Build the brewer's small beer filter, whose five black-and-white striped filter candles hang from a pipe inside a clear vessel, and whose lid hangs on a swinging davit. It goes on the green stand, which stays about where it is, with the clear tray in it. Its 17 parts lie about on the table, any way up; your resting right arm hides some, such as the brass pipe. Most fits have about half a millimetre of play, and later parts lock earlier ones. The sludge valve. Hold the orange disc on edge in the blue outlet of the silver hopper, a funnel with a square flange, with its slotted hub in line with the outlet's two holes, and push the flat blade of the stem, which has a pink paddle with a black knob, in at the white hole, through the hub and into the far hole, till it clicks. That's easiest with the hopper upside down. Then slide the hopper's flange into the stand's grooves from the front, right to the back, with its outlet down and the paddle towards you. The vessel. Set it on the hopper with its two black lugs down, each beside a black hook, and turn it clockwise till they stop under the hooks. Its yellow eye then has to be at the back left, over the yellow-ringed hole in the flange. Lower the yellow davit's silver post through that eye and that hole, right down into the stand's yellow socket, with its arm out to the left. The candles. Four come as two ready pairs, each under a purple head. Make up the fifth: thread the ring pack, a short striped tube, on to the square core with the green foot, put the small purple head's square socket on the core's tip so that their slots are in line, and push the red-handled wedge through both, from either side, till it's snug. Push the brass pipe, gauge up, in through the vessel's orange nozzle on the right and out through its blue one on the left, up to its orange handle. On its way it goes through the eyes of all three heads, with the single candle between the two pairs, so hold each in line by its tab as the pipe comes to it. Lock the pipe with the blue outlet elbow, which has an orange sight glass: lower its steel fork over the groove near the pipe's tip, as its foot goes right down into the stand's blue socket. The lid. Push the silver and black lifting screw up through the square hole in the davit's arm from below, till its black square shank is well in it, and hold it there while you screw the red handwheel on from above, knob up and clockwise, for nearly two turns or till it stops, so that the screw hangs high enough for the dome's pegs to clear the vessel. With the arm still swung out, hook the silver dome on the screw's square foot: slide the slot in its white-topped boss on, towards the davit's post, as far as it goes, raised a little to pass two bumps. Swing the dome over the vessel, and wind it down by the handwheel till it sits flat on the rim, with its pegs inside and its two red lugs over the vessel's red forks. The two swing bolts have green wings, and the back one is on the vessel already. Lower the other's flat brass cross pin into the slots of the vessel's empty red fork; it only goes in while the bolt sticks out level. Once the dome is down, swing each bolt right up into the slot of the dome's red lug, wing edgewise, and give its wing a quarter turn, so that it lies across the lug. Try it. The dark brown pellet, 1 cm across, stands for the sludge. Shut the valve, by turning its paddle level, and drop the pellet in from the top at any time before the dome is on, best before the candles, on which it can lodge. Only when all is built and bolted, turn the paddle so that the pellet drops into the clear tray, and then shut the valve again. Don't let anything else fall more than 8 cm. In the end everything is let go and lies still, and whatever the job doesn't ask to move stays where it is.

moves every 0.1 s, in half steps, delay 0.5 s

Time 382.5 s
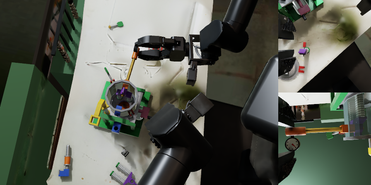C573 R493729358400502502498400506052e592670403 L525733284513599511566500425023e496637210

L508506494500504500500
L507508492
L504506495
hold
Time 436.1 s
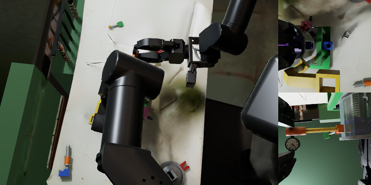C573 R493729356400502502498400506052e590671403 L484730311502600506403501525005e498633241

hold
R501500497
R499502494
R498502492
R497502490
R499502489
R498502487
R498502487
R499502489
R501500488
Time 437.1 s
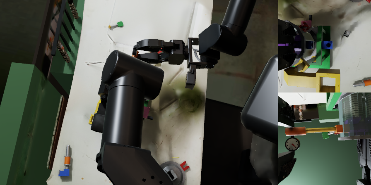C573 R492729355400502502498400506052e589672402 L483730311502600506403500525005e498633241

R500500487
R500502487
R500502487
R498502487 Le496508493
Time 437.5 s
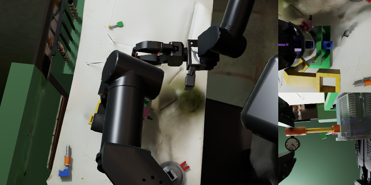C573 R491729353400502502499400506052e588673402 L483730311502600506403500525005e498633241

R498500487 Le496508493
R501500488
R500500487
R498502487
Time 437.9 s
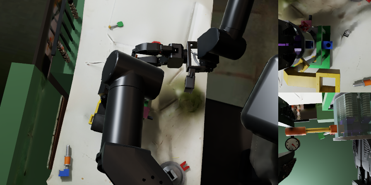C573 R491729351400502502498400505052e586674401 L483730311502600506403500525005e498634241

R498502487
R499500489
R499500489
R500502491
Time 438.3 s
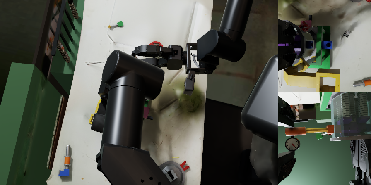C573 R491729350400502502498400505052e585675400 L483730311502600506403500525005e498635241

R500502491
R500500500
R500500500
hold
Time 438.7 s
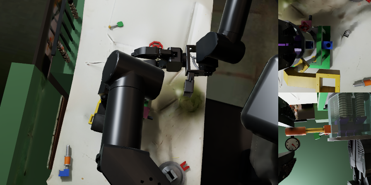C573 R490729348400502502499400505052e584676400 L483730311502600506403500525005e498635241

hold
L499500498500500500514
L499500498500500500506
hold
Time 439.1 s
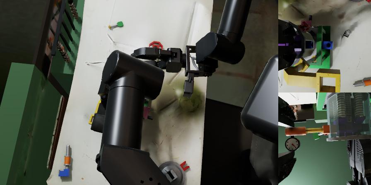C573 R490729348400502502498400506052e584676400 L483730311502600506403500525005e498635240

hold
hold
hold
hold
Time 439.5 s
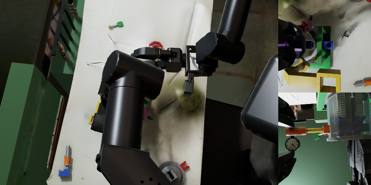C573 R490729348400502502498400506052e584676400 L484730311502600507403500525008e498635240

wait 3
R499500498 L500496500
R498500496 L500490500
R497502495 L501486502
R498502496 L503484501
R499502498 L503488501
R499502498 L504488503
R498502496 L504488503
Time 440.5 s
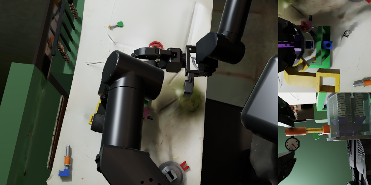C573 R490729348400502502498400506052e584676400 L483730311502600506403500525011e498634240

R500502496 L504486503
R500502496 L504486500
R499502494 L504486500
R499502494 L503486501
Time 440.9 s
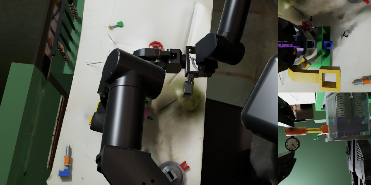C573 R490729347400502501498400506052e583677399 L483727311502600506403500525011e498633240

R500502496 L503490501
L503490501
R501502497 L505488502e505482502
R500502496 L505486502e505480502
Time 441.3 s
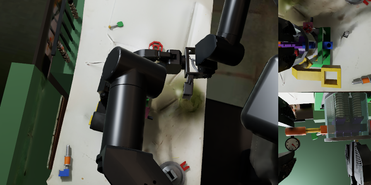C573 R489729346400502501498400505052e582677399 L484725311502600506403500525011e498631240

R500502496 L503486501
R500502496 L505488502
R500502496 L505488502
R500502496 L505486502
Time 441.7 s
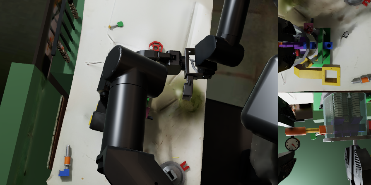C573 R489729345400502501498400505052e582678398 L484723310502600506403501525011e499630239

R500502496 L507486501
R500502496 L505488502
R498502492 L503494501
R498502487
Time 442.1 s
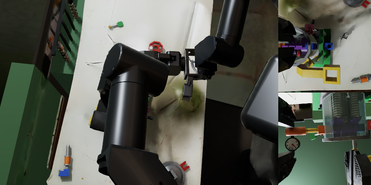C573 R489729344400502501498400505052e581678398 L484720310502600506403500525011e500627239

R500502491
R500502491
R498502487 Le504490503
R497502490 Le504490503
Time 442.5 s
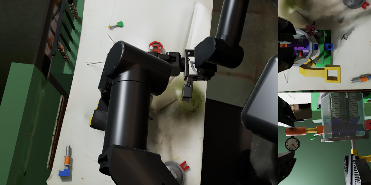C573 R489729344400502501498400505052e581679398 L485718310502600506403500525011e500625239

R498502492
R499502489
R500502491
R499502494
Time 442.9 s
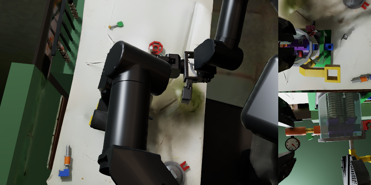C573 R488729342400502502498400505052e579680397 L485718310502600506403501525011e500625239

R498502492
R498502492
R499502494
R499502494
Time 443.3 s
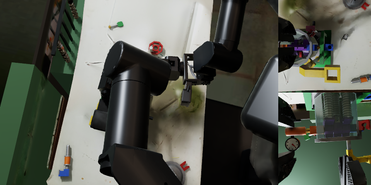C573 R488729340400502501498400505052e578681396 L485717310502600506403501525011e500624239

R499502494
R500502496
hold
hold
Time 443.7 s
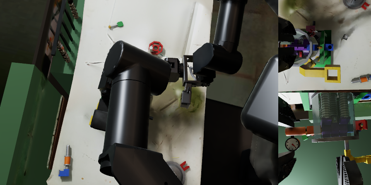C573 R488729339400502501498400506052e577682395 L485718310502600506403500525011e500624239

hold
R499502498500502500490
R502502499
hold
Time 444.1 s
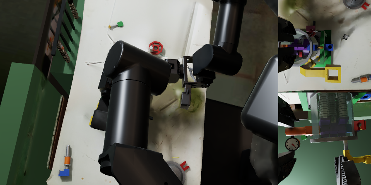C573 R487729338400502502498400505052e577683395 L485718310502600506403500525011e500624239

R502502499500502500490
R504502498
R504502498499504498490
hold
hold
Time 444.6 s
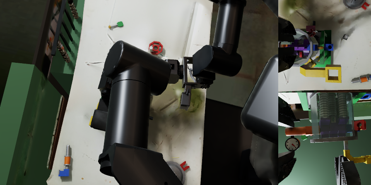C573 R487729338400501502499400505052e577684394 L485718310502600506403500525011e500624239

R504502498500502500490
R504502498
hold
hold
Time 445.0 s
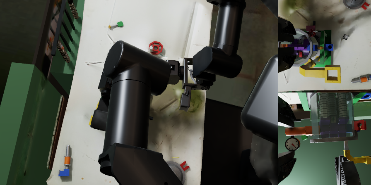C573 R488729338400501504499400505052e577685393 L485718310502600506403500525011e500624239

hold
hold
R501502497500500500514
R501502497500500500512
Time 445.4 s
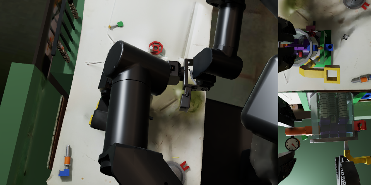C573 R488729338400501506499400505052e577686393 L485718310502600506403500525011e500624239

R502502499499500498509
R501502506
R499502507
R499502507
R499502507
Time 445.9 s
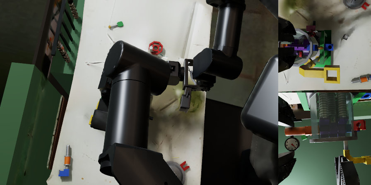C573 R488729337400501506499400505056e577687392 L485718310502600506403500525011e500624239

R499502507
R499502507
R499502507
R499502507
R498500505
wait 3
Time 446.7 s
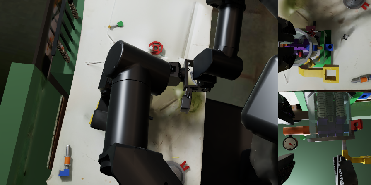C573 R488729337400502505499400506062e577687392 L485718310502600506403500525011e500624239

R512500501 L494472496500498500500
R522500500 L488442490498494501500
R523504497 L485446492
R527498495 L479450486500494500507
R536490495 L470446477500494500507
R540490495 L460436473499492503506e520452483
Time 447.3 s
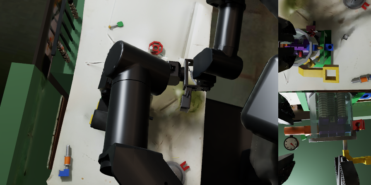C573 R488729337400502506499400505062e577686393 L485717310502600506403501525011e501623239

R525496496 L453456465499492503507e515462481
R510500497 L442474457499492503505
R504502498 L439484450498492501500
R504502498 L461490468
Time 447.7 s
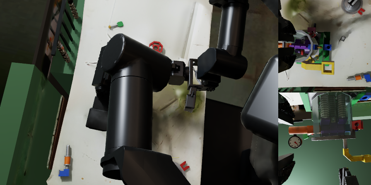C573 R492728337400502506499400505062e579687393 L484708308503600505403502522012e503618238

R504502498 L461496468498494501500
L453500461
L438500449498492501500
L462500465498494501500
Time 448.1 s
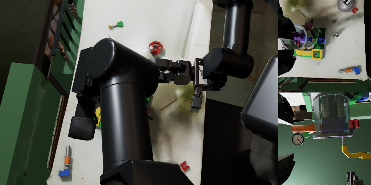C573 R496727337400502506498400506062e581687394 L474698301502600505401501517021e505611233

L463500467498494501507
L453498461500496500507
L438500449500492500506
L463500467
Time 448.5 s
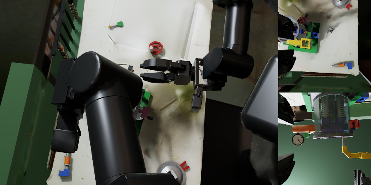C573 R497727337400502506498400506062e581687394 L466698295502600504401501515021e505611230

L463506467498496501500
L453508461498496501500
L441510447498492501500
L465508466
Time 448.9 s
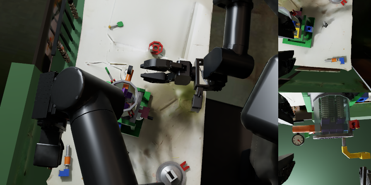C573 R497727337400502506498400505062e581687394 L456697286501600503401501510026e504612227

L473528473499496498506
L471548474499496498506
L464560464497494499505
Re508506498 L473566473498494501505
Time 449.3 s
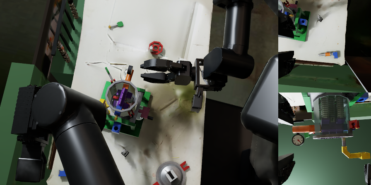C573 R497727337400502506498400505062e581687394 L447698279501600503400500507028e503614225

Re508506498 L484572481
R502502504 L493576486
L495548491
L497548490499496498500
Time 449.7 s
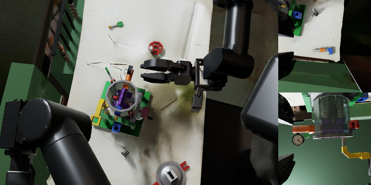C573 R497727337400502506498400505062e581687394 L440704274501600502400501504032e501618224

L494560492
L499578494
L502550499
L501548497499498498500
